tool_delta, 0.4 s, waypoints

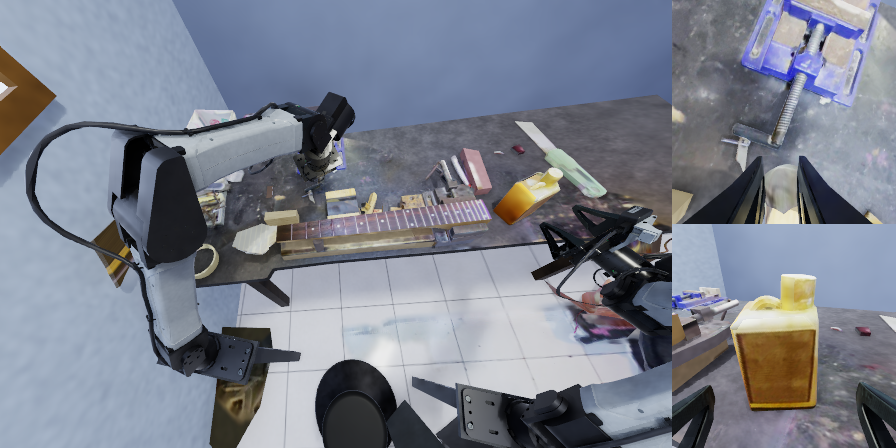R 481 483 274, -43 4 90, 90 0 43, 97. L -87 457 448, -14 85 50, 90 -10 42, 24. Camera 564, -7 86 51, 100 8 0

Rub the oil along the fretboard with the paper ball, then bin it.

R500500500500500500501 L479566470481504523493
